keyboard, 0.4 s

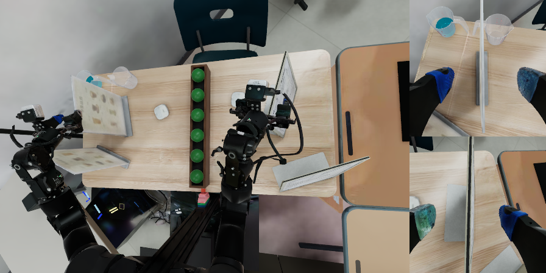R 63 544 131, 40 64 65, 91 -33 -25, 66. L -588 523 109, -15 67 72, 99 3 17, 66. Camera 850, -22 97 5, 97 22 0

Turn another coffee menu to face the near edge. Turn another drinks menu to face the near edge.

R> d8 f28 x10 L> a2 f34 w4 x10
